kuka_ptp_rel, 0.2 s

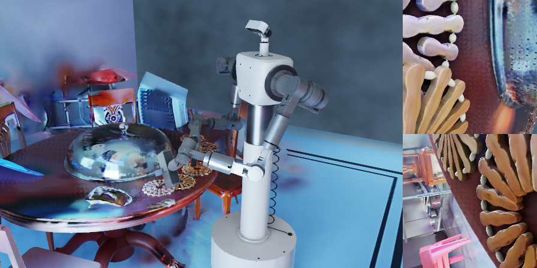R joints 93 -82 -95 -101 61 69 28, 357 -85 61, 40 80 -46, -20 -41 -89, 93. L joints -116 -88 126 -81 -56 64 -40, 573 51 60, 14 -80 -59, 10 -58 81, 94. Camera 948 1676 882, -32 -88 -34, -94 34 0

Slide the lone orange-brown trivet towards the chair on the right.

R: PTP_REL {A1 -0.90, A2 1.05, A3 0.18, A4 -0.85, A5 1.10, A6 0.35, A7 -0.69}
R: GRIP(94.0)
L: PTP_REL {A1 1.35, A2 0.34, A3 0.52, A4 -2.52, A5 1.12, A6 0.21, A7 -1.51}
